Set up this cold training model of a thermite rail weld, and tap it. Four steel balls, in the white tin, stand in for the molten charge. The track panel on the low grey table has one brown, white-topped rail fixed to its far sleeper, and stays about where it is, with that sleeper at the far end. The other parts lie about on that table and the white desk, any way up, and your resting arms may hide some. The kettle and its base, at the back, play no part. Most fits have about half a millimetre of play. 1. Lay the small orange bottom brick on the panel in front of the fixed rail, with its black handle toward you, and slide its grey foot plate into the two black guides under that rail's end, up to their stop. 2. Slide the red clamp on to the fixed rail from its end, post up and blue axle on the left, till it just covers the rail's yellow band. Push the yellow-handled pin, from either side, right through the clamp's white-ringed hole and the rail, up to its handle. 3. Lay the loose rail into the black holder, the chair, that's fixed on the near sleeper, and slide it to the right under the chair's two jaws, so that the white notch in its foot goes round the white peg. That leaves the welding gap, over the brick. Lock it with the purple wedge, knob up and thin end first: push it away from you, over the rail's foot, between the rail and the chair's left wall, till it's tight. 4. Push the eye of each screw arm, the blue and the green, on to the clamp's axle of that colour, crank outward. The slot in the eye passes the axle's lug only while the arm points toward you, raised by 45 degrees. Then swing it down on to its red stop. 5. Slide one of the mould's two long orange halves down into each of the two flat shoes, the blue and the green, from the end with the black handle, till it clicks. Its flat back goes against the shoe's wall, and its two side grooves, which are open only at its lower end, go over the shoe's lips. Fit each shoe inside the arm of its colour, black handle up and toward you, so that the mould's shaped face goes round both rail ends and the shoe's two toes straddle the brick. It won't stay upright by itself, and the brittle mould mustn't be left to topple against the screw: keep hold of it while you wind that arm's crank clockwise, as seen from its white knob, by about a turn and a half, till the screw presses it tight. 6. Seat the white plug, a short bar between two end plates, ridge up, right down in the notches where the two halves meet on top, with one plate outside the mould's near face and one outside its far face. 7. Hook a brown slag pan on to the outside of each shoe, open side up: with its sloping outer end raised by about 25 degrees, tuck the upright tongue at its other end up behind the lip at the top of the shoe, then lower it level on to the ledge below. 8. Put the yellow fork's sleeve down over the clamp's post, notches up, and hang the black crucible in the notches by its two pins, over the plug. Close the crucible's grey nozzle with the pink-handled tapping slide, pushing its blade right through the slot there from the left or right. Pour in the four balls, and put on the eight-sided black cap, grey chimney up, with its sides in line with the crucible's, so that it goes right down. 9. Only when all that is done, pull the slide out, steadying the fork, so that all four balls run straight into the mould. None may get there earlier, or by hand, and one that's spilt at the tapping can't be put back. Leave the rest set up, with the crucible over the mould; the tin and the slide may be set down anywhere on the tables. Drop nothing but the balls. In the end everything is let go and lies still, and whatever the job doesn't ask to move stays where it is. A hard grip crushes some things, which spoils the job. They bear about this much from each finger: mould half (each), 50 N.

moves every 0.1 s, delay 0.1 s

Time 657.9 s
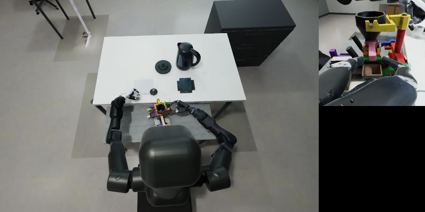C567 R515757356406525477476500597031e599734290 L450765388563578495506501600035e421737297

hold
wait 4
L501502500
L501504500500499500490
L500506500
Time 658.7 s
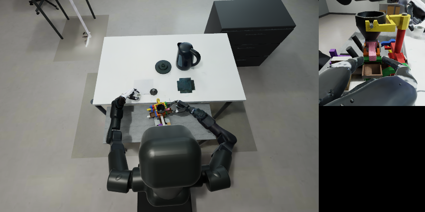C567 R515757356406525477476500597031e599734290 L451766388563578496506501600035e421737297

L499507499499498500490
L499504500
L500502500
hold
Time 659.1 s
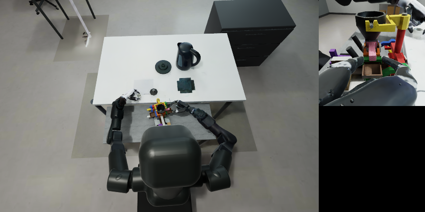C567 R515757356406525477476500597031e599734290 L451768388563577496505501600035e422738296

hold
hold
hold
L500500500500500500529
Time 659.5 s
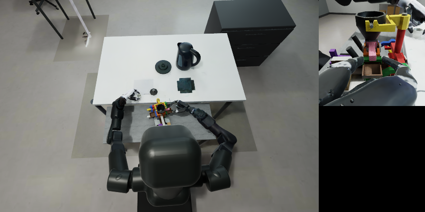C567 R515757356406525477476500597031e599734290 L451768388563577496505501600035e422738296

L501501499500500500529
L500501499500500500523
L500500499500500500506
L498498499
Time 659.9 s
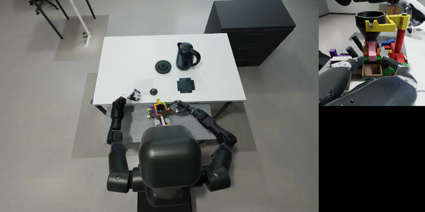C567 R515757356406525477476500597031e599734290 L451768388563577496505501600052e422738296

L497496499
L494493500
L492491500
L487487501
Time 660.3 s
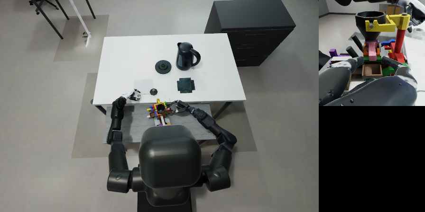C567 R515757356406525477476500597031e599734290 L451767387563577496505501600052e422738296

L484483502
L488486502
L494492502
L498497500
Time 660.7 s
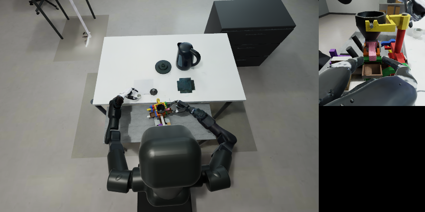C567 R515757356406525477476500597031e599734290 L447763388563578496505501600052e419736296

hold
hold
hold
L499498500
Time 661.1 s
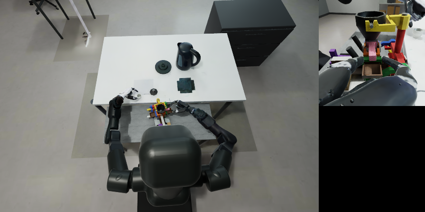C567 R515757356406525477476500597031e599734290 L447763388563578496505501600052e419736296

hold
hold
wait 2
L505494502501503506500
L509489504503507511500
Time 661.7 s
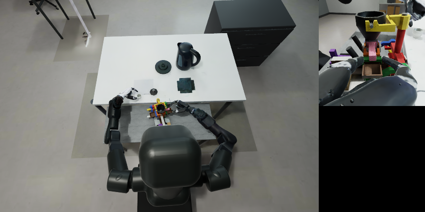C567 R515757356406525477476500597031e599734290 L447762388562578496505502600053e419735297

L514484508505508515486
L516486509505507516486
L520490510505506517494
L522494510504505517500
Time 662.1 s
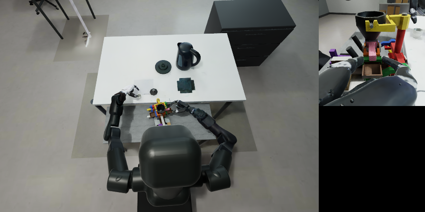C567 R515757356406525477476500597031e599734290 L450758391545589495512499599045e420731301

L527497508504505517500
L530498507503505517500
L531499505502506517500
L532498504502506517500e532495512
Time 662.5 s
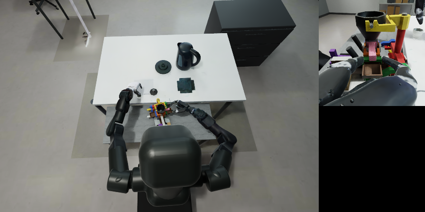C567 R515757356406525477476500597031e599734290 L457757394522597497517499598045e426727306

L534500504502505517500e537496511
L541503503501506515500
L540505505502506513500
L534505505503505510500
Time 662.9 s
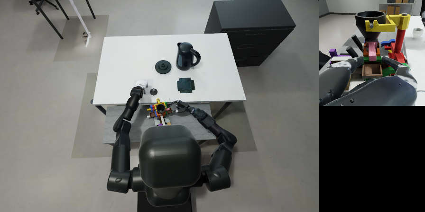C567 R515757356406525477476500597031e599734290 L468757397499600498523502597045e437725310

L526506505503504508500
L521506503502504506500
L513504502501503504500e518503499
L511503501502502503500e516505497
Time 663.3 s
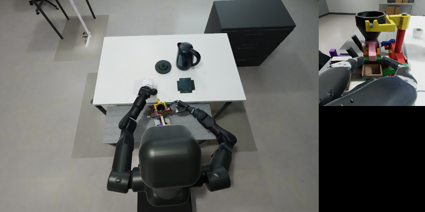C567 R515757356406525477476500597031e599734290 L476759399488599501527502596045e445723313

L514505499501502500500
L513508498500503502500
L511507499500502503500
L510506500501502503500
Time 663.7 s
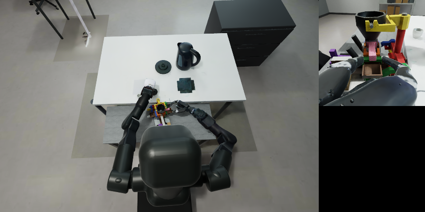C567 R515757356406525477476500597031e599734290 L479759399486599503529501596045e449724312

L512503501502503502500
L511503500501503502500
L507503500e510503498
L505502499e508504497
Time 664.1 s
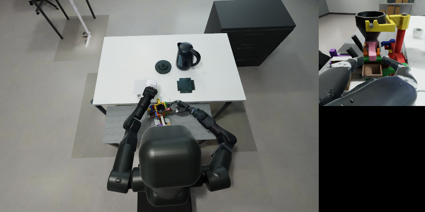C567 R515757356406525477476500597031e599734290 L482760400483598505530500595045e452723313

L506503497
L504504498
L503504498
L504503498
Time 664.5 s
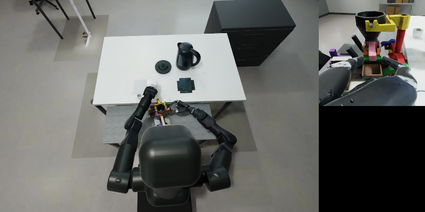C567 R515757356406525477476500597031e599734290 L483760400483598506531500595045e453724312

L502502498
L501502499
hold
hold
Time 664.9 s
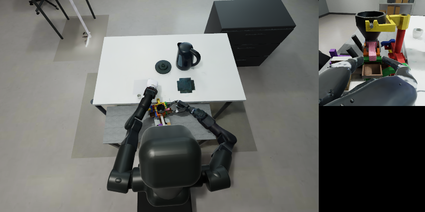C567 R515757356406525477476500597032e599734290 L483761400483598505532500595045e454724312

hold
L499507499
L498515499
L498518499
L497518499
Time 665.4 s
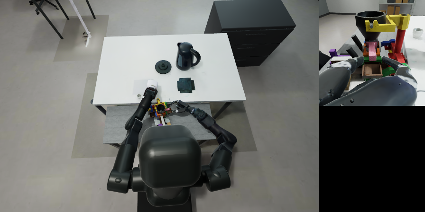C567 R515757356406525477476500597032e599734290 L483763400483598506532500595045e454725312

L498513499
L499510499
L499505500
hold
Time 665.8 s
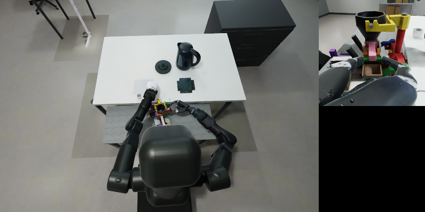C567 R515757356406525477476500597032e599734290 L482768400483598505532501595045e455726311

L500500501500500500460
L500499501500500500460
L500500500500500500489
L499501499500500500490e504503498
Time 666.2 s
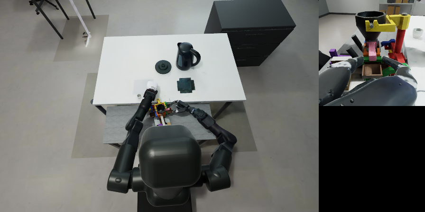C567 R515757356406525477476500597032e599734290 L482768400483598506532500595016e455726311

L500500500500500500490
L502502499499499498490
L501500499
L499500500
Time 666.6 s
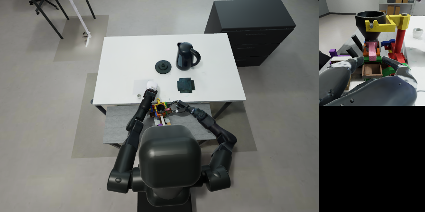C567 R515757356406525477476500597032e599734290 L482768400483598506532500595016e455726311

L499495501
L497491502
L498485502
L498482502
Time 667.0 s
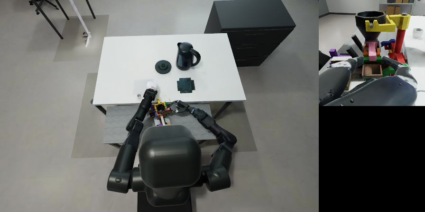C567 R515757356406525477476500597032e599734290 L482768399483598504531502595016e455726311

L499475504
L497473505
L496479505
L497488504
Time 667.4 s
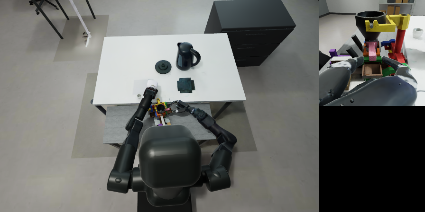C567 R515757356406525477476500597032e599734290 L483761399483598504532502595016e455725311

L497494503
L497496503
L496496503
L497496502
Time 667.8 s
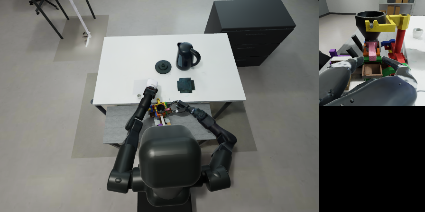C567 R515757356406525477476500597032e599734290 L483760400483598504532501595016e454725312

L498497502
hold
hold
hold
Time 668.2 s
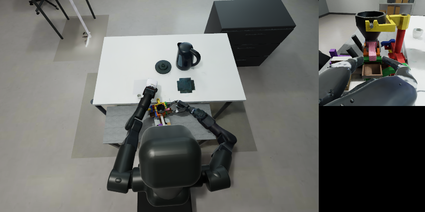C567 R515757356406525477476500597032e599734290 L482759400483598505532500595016e454725312

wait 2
L498490491501507498490
L497480482502514496490
L495471477504516496490
L495471473504516498490
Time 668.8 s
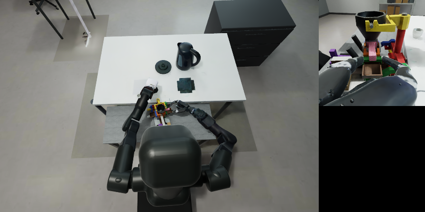C567 R515757356406525477476500597032e599734290 L483753396487599509544498590016e448727311

L502465472505518499490
L506460472506518499490
L509463470505518499490
L511468467503518500490e472488502
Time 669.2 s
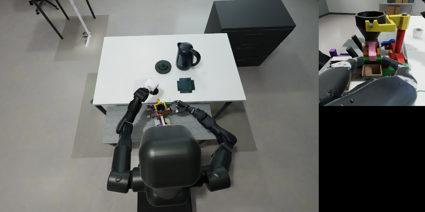C567 R515757356406525477476500597032e599734290 L485739384493598517565492576016e438728308

L510479466502517500490e470487502
L506486468502516503490
L505492477501511502490
L507496474501512501490
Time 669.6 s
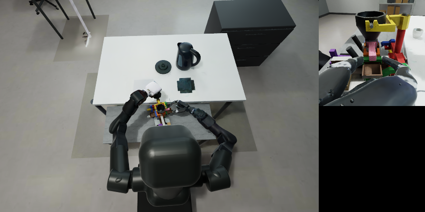C567 R515757356406525477476500597032e599734290 L490731372498598520580490559016e429725308

L509497468501515501490e477489499
L507499475501512501490e476484501
L502502479501510503490
L505500478501510502490
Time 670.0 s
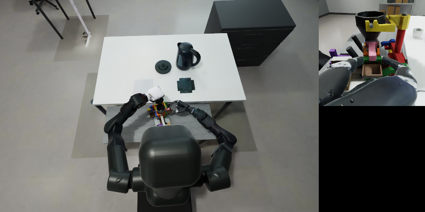C567 R515757356406525477476500597032e599734290 L493730361500598520589491544016e423722308

L507500477501511501490
L505501485500507500490e486486501
L503503488500506500490e484484501
L500504490501505502490
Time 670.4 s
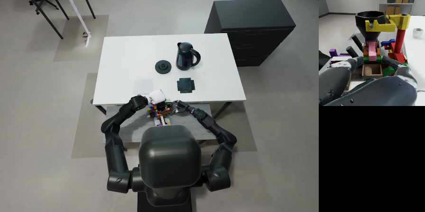C567 R515757356406525477476500597032e599734290 L496730354503598521594490533016e419720308

L502504489500505501490
L504504489499505500490
L502503493500503500490e492489501
L501505497e490488501
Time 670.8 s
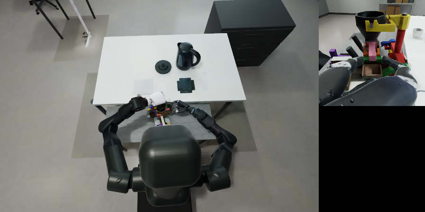C567 R515757356406525477476500597032e599734290 L497730351503598521596491528016e417718308

L498507500
L500508500
L501510499
L501507499e495493500
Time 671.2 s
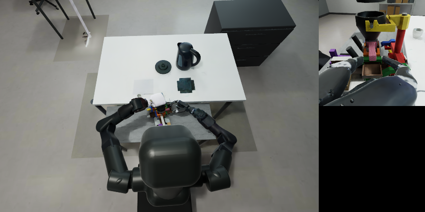C567 R515757356406525477476500597032e599734290 L497732350503598522596491526016e414715307

L501505499e495492501
L498503501
hold
hold
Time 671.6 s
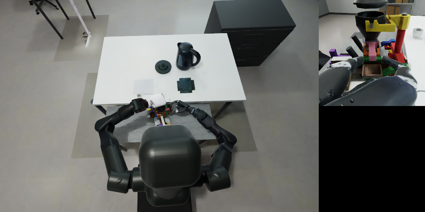C567 R515757356406525477476500597032e599734290 L497734350503598521596492526016e413714307

hold
L501502499
L501505498
L500507498
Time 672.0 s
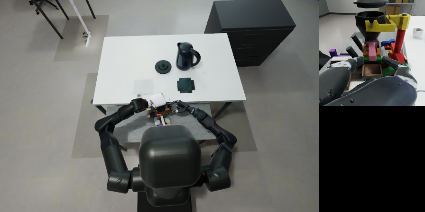C567 R515757356406525477476500597032e599734290 L497734350503598521596491526016e413714307

L500507498
L500508498e495495499
L500507499e495493500
L498505500
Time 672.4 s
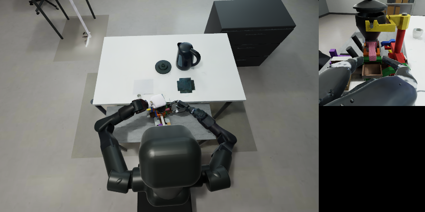C567 R515757356406525477476500597032e599734290 L497736350504598521596491526016e412714307

hold
hold
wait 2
L501502498
L502503497501501500490
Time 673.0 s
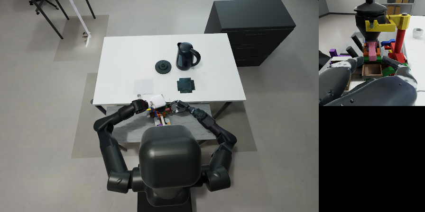C567 R515757356406525477476500597032e599734290 L497737350503598521596491526016e412713307

L502504497
L501504497
L500506498e497494501
L500506499e497493501
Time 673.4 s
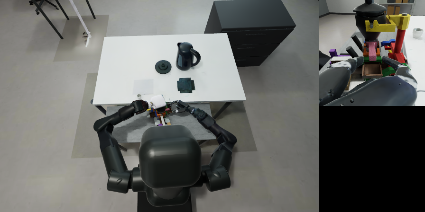C567 R515757356406525477476500597032e599734290 L498737349504597522596490526016e411713307

L497507501
L498507500
L499506499
L499505499
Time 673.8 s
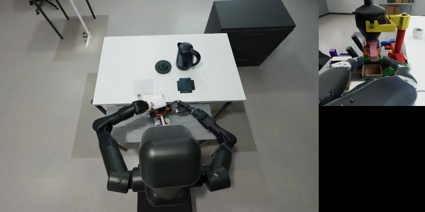C567 R515757356406525477476500597032e599734290 L498737349505597523596489525016e411711307

L499505499
L499505499
L499505499
L499505499
L499504499
L498504499
L498504500
L499504499
L499503500
L498503500
L498503500
L499503500
L499502500
L499502500
L499502500
L499502500
L499502500
L499502500
L499502500
L500500499502498503490
L500498499504497504490
L499499498503499503490
L498499497
